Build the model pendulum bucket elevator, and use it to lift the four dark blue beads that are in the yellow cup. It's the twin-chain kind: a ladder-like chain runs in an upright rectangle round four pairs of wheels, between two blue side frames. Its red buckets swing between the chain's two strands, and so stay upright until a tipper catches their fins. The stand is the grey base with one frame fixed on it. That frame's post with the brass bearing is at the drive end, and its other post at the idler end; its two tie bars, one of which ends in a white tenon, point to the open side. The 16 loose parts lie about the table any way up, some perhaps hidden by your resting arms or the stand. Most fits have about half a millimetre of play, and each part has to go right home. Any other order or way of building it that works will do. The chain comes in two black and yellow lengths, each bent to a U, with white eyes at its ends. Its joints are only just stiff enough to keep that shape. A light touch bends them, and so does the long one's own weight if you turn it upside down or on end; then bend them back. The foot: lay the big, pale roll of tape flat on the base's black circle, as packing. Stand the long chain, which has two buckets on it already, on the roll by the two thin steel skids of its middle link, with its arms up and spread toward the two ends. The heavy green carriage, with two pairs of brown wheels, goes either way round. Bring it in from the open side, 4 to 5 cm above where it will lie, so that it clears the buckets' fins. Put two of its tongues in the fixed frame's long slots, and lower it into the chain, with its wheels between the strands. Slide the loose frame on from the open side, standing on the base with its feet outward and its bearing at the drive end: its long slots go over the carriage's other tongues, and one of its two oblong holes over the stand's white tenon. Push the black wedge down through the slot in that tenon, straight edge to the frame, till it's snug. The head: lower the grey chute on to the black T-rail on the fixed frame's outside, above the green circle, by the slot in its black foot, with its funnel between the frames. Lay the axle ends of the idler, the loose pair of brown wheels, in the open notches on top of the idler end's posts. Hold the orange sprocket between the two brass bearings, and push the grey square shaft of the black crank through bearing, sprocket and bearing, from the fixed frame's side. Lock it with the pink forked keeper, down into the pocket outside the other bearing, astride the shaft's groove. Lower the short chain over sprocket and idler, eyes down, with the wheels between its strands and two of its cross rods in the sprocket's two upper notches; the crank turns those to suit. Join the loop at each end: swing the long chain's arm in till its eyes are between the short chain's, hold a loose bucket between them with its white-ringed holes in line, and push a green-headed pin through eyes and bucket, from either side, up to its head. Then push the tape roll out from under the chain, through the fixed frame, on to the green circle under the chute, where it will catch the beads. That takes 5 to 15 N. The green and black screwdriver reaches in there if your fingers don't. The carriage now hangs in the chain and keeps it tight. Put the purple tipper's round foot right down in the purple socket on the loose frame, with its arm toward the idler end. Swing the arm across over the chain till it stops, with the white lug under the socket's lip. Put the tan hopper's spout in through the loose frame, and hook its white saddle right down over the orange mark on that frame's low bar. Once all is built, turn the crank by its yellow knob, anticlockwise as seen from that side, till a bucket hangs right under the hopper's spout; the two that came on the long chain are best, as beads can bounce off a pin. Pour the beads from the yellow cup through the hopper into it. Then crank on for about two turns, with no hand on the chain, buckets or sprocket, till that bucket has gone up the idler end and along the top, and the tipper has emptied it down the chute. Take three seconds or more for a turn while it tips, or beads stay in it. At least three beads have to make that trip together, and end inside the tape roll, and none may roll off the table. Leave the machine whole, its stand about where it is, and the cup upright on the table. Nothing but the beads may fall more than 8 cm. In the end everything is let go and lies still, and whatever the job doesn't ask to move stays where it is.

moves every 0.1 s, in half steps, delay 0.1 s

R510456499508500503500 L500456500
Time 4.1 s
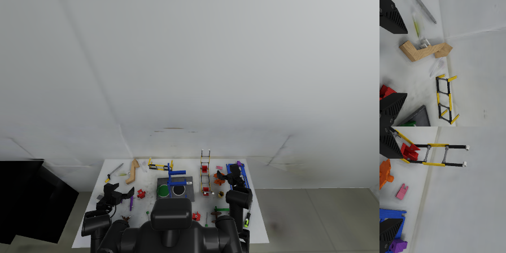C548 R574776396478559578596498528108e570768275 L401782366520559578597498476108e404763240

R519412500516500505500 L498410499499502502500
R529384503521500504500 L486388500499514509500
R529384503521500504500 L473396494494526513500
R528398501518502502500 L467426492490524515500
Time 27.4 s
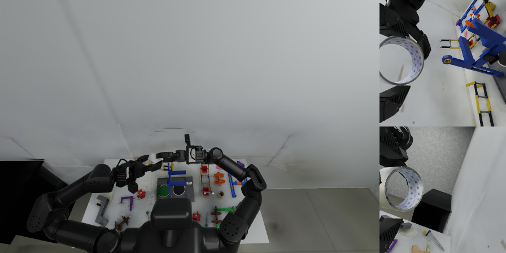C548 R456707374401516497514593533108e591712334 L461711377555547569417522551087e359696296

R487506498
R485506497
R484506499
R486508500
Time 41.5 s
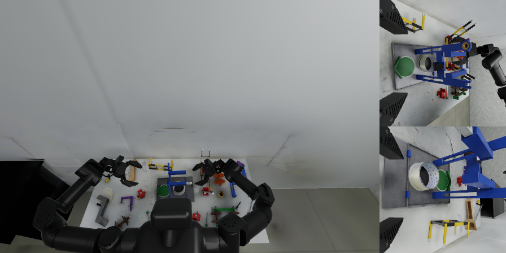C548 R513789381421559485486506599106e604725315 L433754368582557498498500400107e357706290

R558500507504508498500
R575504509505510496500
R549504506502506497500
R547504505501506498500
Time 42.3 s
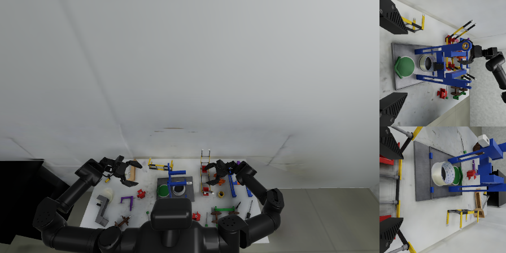C548 R536789383422563496496502600106e611719307 L433754368582557498498500400107e357706290

R537502503503504499500
R539506502501506498500
R531504501
R522502503501502498500
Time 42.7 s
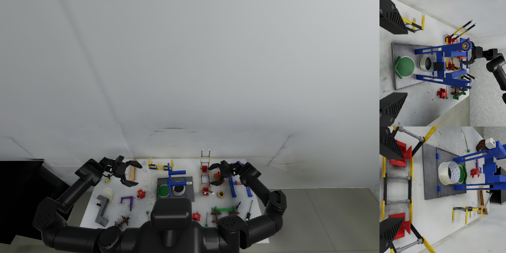C548 R543790384423564498499502600106e613718305 L433754368582557498498500400107e357706290

R518502502
R518502502503502499500
R519502500
R518502502
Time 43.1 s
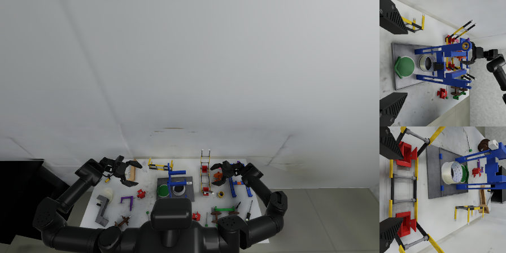C548 R546790384423564499499501600106e613717304 L433754368582557498498500400107e357706290

R516502501501502498500
R509500501
hold
hold
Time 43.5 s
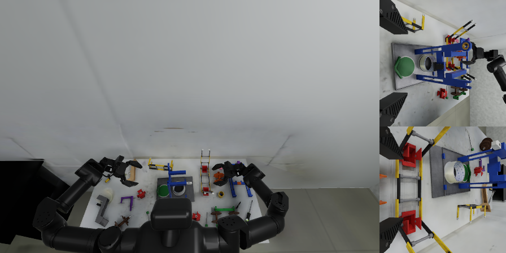C548 R549791384424565500501500600106e614717303 L433754368582557498498500400107e357706290

hold
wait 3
R486512500500500500470
R471524500500500500470
R474520495499500502475
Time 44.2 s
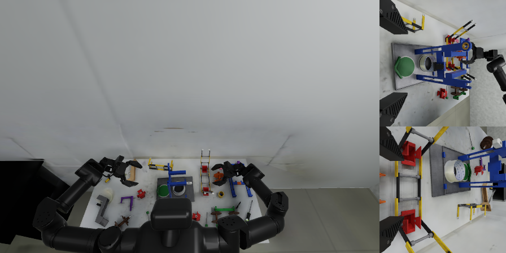C548 R548792384424565501501499600095e614717303 L433754368582557498498500400107e357706290

R479518496499500502489
R479518498
R475520498
R486514496
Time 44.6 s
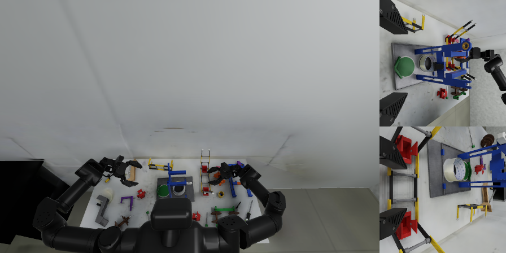C548 R543795384423564502501499600076e612719305 L433754368582557498498500400107e357706290

R488512497
R489512498
R485514497
R487512498
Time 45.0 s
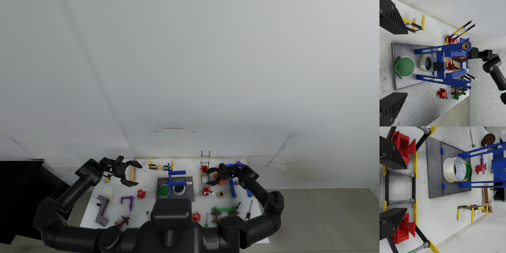C548 R541797384423564501501499600076e612721305 L433754368582557498498500400107e357706290

R488512497
R489512498
R492510497
R497506498
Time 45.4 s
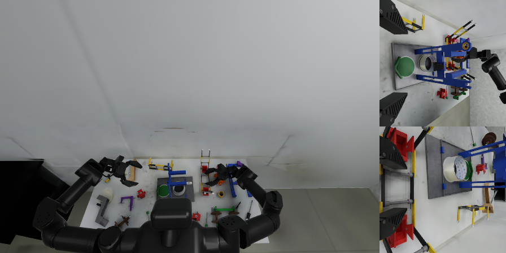C548 R539799384423564501501499600076e611722306 L433754368582557498498500400107e357706290

hold
hold
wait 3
R500500500498500499460
R500500500500500500460
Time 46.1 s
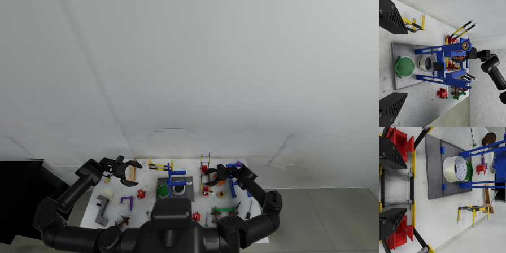C548 R538800384423564501501500600073e611722306 L433754368582557498498500400107e357706290

R497498501500498500460
R499498502500500500460
R501498503500500500460
R502498501500500500460
